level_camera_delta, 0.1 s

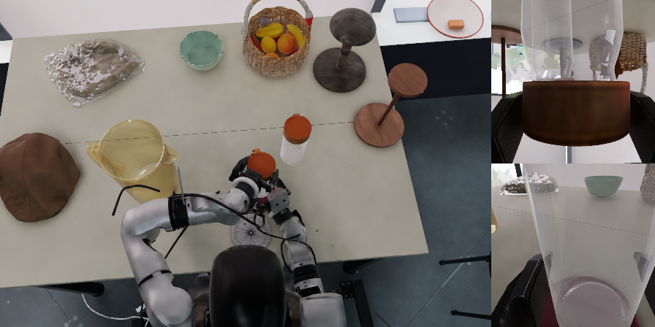R 27 1021 349, -50 1 86, 86 0 50, 63. L 30 900 346, 42 49 76, -87 -1 48, 68. Camera 1077, -1 93 36, 100 1 0

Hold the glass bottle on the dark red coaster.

R500500500500501500459 L502496498500501500460
